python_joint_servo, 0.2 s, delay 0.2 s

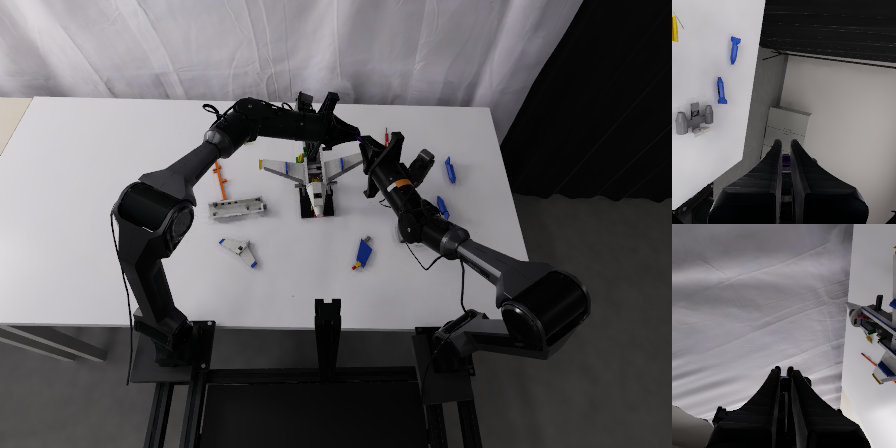R joints 26 76 -37 17 -30 95, 353 -100 303, 91 42 -7, -19 25 -95, 10. L joints -27 107 -90 -77 53 -5, 379 -67 308, 18 -93 -33, 18 -30 94, 7. Camera -191 -29 918, 49 -1 -87, 2 -100 2
right.servo_j([0.458, 1.318, -0.652, 0.299, -0.515, 1.652])
right.gripper.move(0.010)
left.servo_j([-0.467, 1.864, -1.570, -1.346, 0.928, -0.094])
left.gripper.move(0.007)

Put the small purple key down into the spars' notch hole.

right.servo_j([0.457, 1.316, -0.654, 0.298, -0.507, 1.655])
right.gripper.move(0.000)
left.servo_j([-0.467, 1.864, -1.570, -1.346, 0.929, -0.096])
left.gripper.move(0.020)
